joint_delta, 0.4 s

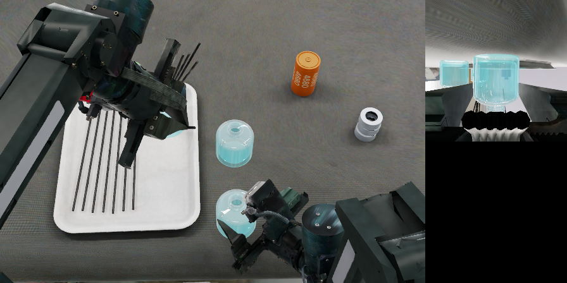R joints 15 129 40 72 -29 -11, 409 -46 48, 65 70 -31, -74 68 -1, 68. L joints -24 119 125 -73 19 -88, 426 36 271, 19 -45 -87, -86 34 -37, 2. Camera -3 -9 879, 55 1 -83, 1 -100 0

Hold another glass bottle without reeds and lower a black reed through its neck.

R505534502543489499487 L454424426658619021498
